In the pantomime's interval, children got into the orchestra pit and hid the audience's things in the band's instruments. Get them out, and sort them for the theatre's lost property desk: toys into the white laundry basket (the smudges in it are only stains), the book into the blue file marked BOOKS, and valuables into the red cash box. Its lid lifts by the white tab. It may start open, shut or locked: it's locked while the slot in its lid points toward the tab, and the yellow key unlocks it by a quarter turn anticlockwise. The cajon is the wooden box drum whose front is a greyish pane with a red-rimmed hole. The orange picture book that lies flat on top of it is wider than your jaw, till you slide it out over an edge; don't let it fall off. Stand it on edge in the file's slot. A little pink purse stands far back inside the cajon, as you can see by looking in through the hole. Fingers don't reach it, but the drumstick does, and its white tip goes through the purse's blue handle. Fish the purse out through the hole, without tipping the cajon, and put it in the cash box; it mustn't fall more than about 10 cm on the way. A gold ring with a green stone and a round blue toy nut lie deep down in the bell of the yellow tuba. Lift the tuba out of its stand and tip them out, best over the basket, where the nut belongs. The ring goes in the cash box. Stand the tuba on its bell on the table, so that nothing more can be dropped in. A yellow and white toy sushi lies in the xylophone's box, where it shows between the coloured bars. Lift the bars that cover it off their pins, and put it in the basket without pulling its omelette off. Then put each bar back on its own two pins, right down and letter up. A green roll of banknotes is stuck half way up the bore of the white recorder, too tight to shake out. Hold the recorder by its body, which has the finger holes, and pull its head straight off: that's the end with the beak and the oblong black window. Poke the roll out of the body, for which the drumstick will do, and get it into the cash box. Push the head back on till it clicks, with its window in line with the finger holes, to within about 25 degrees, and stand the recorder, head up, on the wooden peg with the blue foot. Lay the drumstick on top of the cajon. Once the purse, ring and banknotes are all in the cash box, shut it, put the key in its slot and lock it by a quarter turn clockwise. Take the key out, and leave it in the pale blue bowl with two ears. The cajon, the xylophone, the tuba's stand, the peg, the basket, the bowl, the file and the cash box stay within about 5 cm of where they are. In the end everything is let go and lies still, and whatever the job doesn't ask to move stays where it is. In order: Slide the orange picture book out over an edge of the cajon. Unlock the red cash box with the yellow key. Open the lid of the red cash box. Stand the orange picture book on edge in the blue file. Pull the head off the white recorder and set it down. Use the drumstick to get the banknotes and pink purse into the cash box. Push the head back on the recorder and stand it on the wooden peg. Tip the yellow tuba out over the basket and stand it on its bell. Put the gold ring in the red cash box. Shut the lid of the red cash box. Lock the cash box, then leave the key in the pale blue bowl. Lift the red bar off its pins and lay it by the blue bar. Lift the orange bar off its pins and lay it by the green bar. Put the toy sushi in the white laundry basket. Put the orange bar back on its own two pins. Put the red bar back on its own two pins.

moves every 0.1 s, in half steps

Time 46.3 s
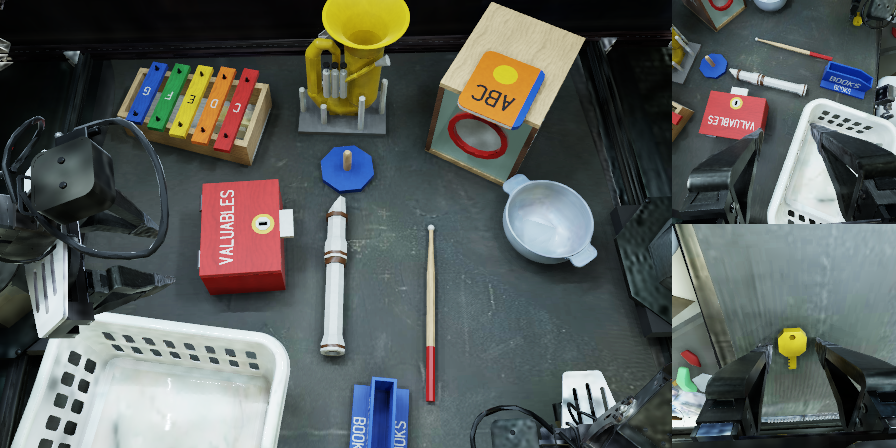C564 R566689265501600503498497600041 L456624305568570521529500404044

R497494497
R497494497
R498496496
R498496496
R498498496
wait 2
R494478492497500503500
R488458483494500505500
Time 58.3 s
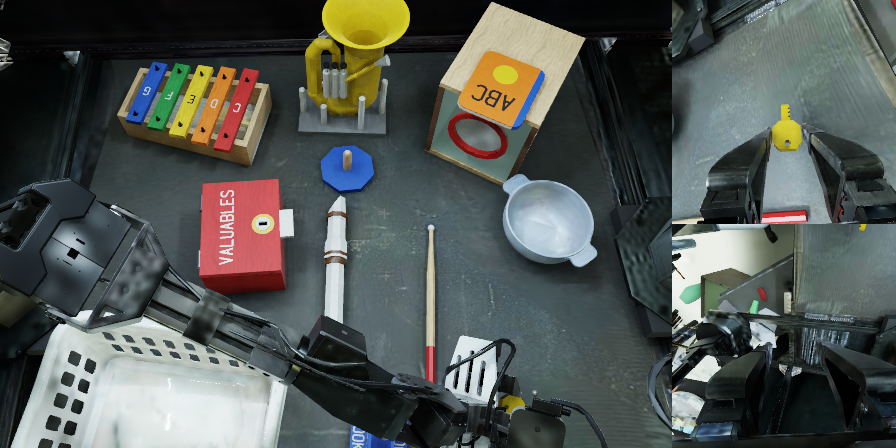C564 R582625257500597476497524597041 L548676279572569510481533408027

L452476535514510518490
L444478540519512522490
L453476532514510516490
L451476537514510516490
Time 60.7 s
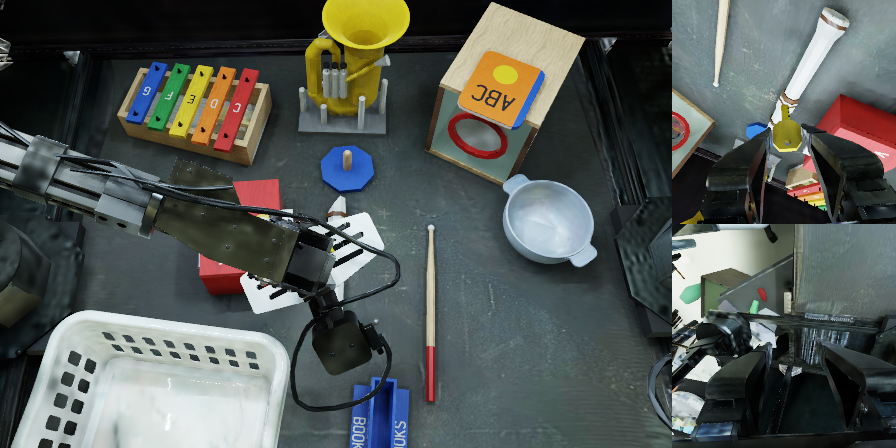C564 R582625257500597476497524597041 L494661318520593532411531466027

L440492542511514524490
L435492546514516527490
L444494540512514521490
L442494541511514524490
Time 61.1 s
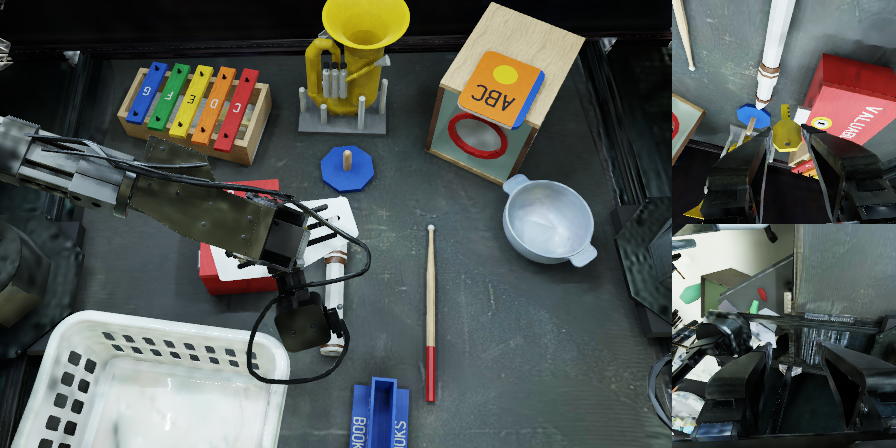C564 R582625257500597476497524597041 L486659325512592537405521478027

L437490546512518527490
L447492539511512524490
L450494535511512524490
L453496532511514524490
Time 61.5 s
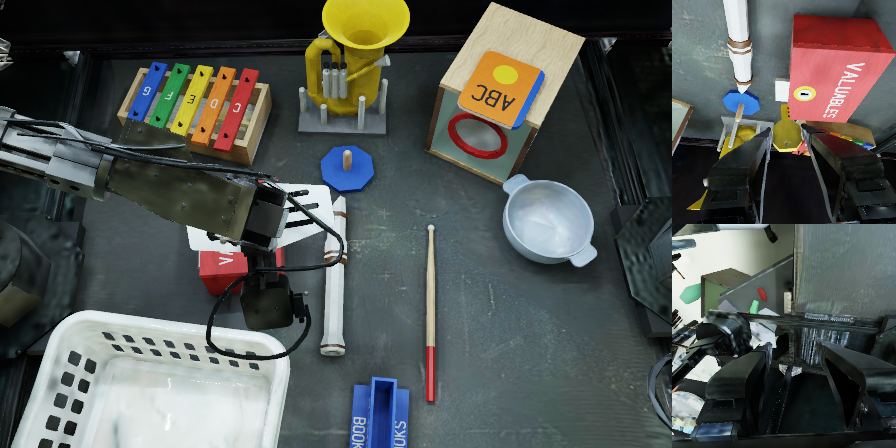C564 R582625257500597476497524597041 L478656331504590543401510489027

L455496531510514522490
L466500522507510516490
L477516512503504512490
L483528506501500508490
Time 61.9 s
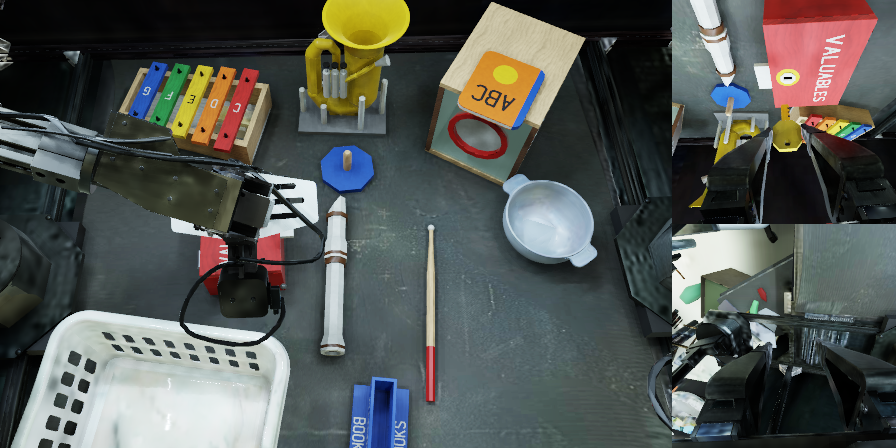C564 R582625257500597476497524597041 L473655334501589546400503495027

L489532505
L492534501
L492536501
L490536502501498506490
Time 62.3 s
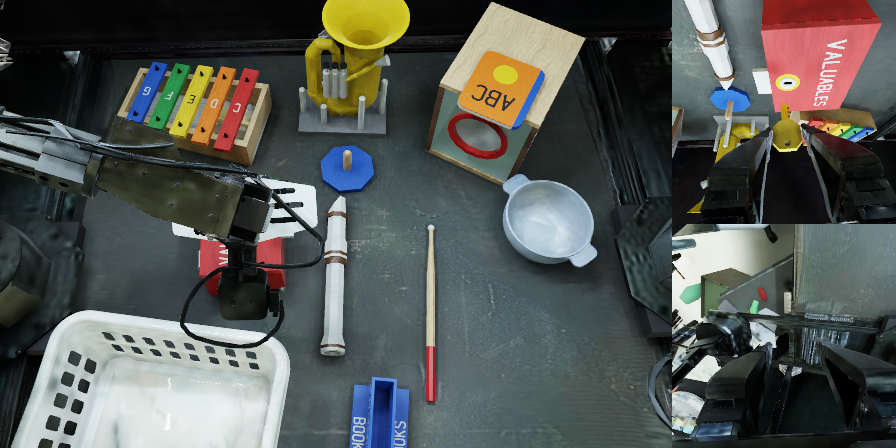C564 R582625257500597476497524597041 L473657335501589546400504495027

L490536502501498506490
L490534502501498506490
L490526502501498506490
L490522502501498506490
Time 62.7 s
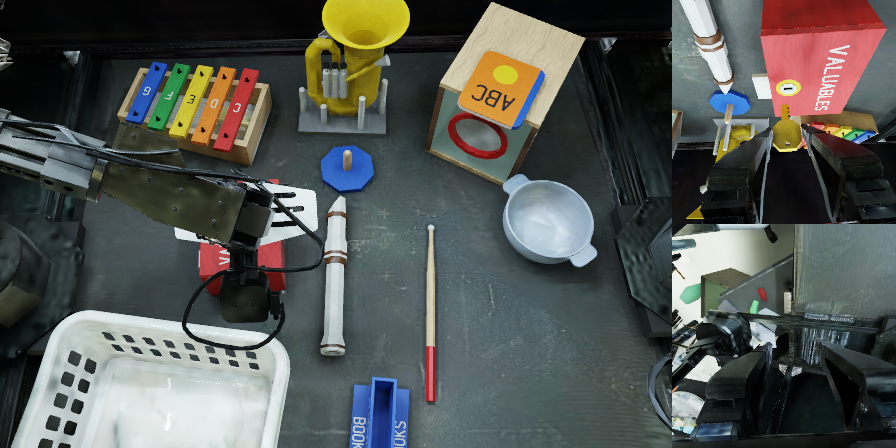C564 R582625257500597476497524597041 L474659335501589547400504495027

L490520502499498507490
L490520502501498506490
L489520500501498506490
L494514501
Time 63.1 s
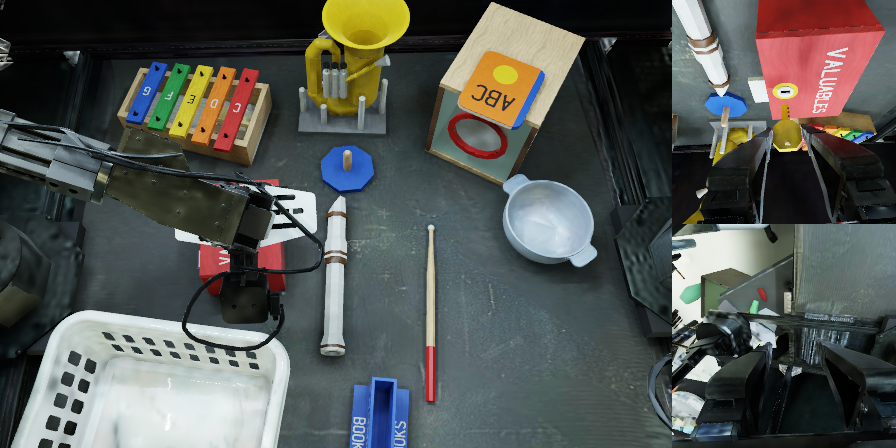C564 R582625257500597476497524597041 L473661335499588547400502495027

L496510500
L497504499
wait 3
L498504501
L501506502
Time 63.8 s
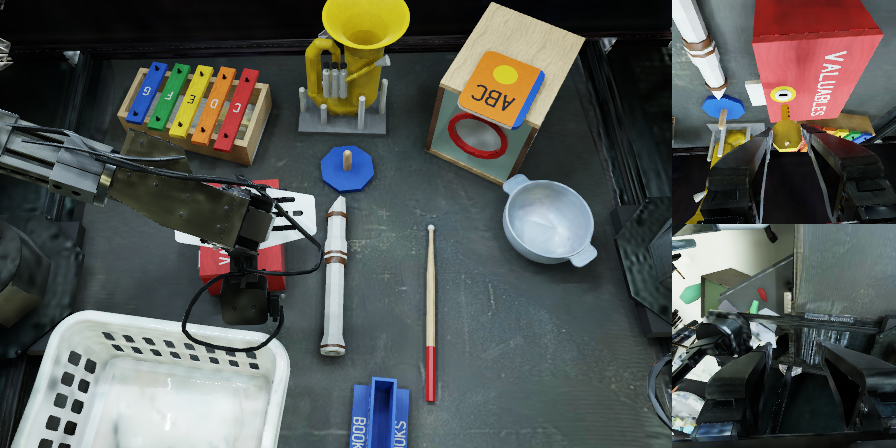C564 R582625257500597476497524597041 L472662335498588547400501494027

L501510502
L503512503501500497490
L502508504
L502504504
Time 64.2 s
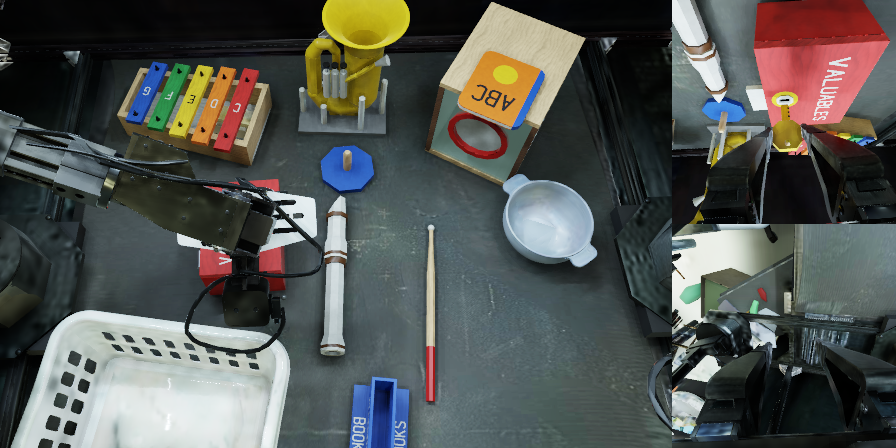C564 R582625257500597476497524597041 L473664335499589547400502494027

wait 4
L498502501
L498504501
L498504501
L500504500
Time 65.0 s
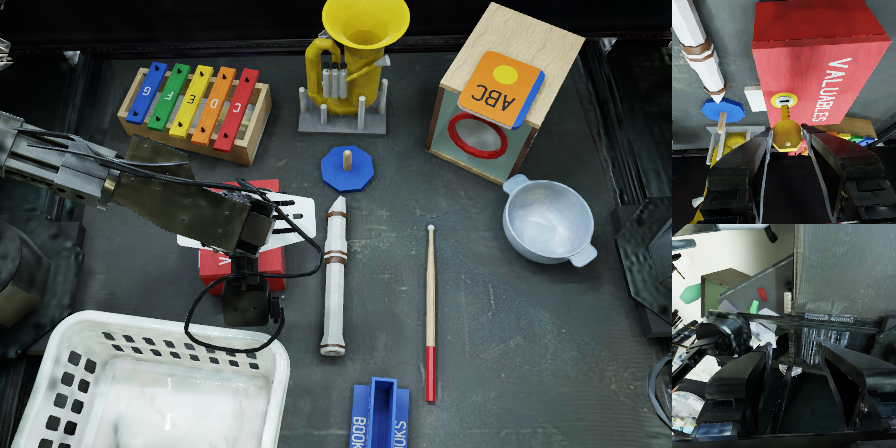C564 R582625257500597476497524597041 L472664335499588547400502494027

L500504500
L500506500
L500506500
L502504499
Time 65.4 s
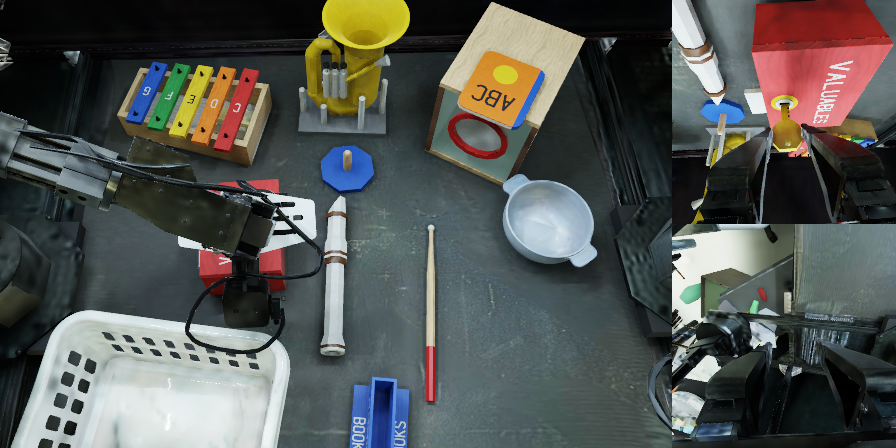C564 R582625257500597476497524597041 L472665335499588547400502494027

L500506500
L500508500
L500512500
L498516501
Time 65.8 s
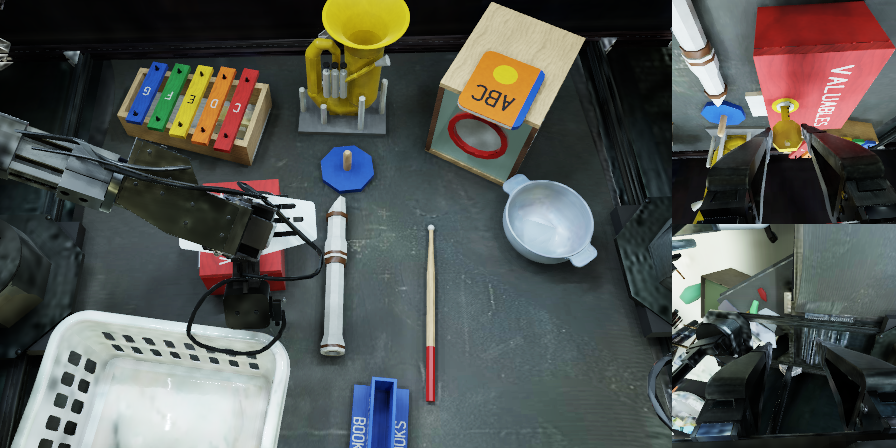C564 R582625257500597476497524597041 L473666335499588547400502494027

L499514503
L500512500
L501512502
L501510502
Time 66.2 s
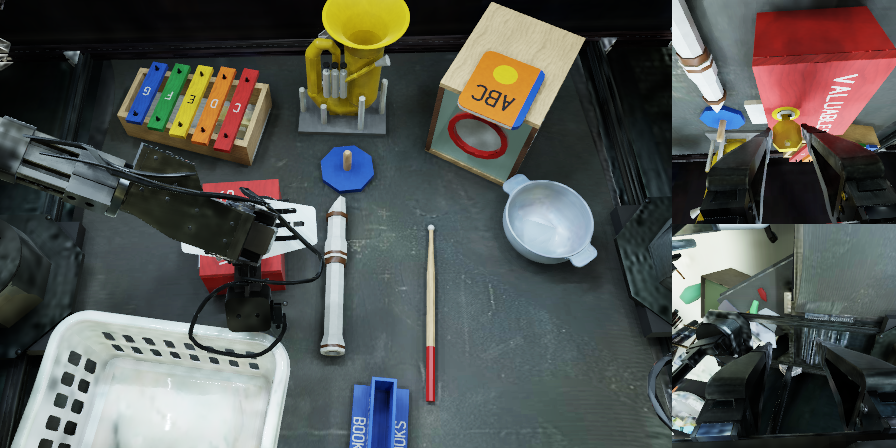C564 R582625257500597476497524597041 L473669335499588547400502494027

L499506503
hold
hold
hold
L501500502500492500490
